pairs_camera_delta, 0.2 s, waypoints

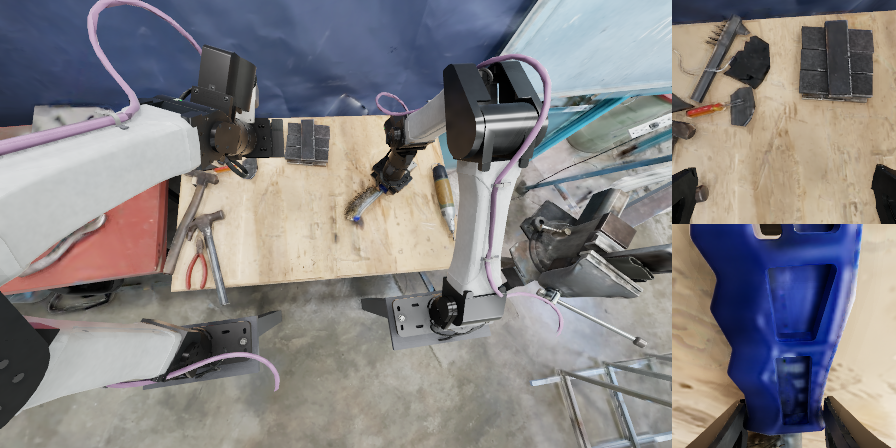R 148 -111 782, -11 37 92, 70 69 -19, 38. L -172 -174 521, -7 -28 96, 100 -2 6, 90. Camera 741, 6 -27 -96

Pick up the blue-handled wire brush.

R: position x=+9 y=-6 z=-12 rotation rx=+1.1 ry=+3.9 rz=+15.6 grip=-38 | L: position x=+19 y=-23 z=+29 rotation rx=+1.1 ry=+0.0 rz=-2.3
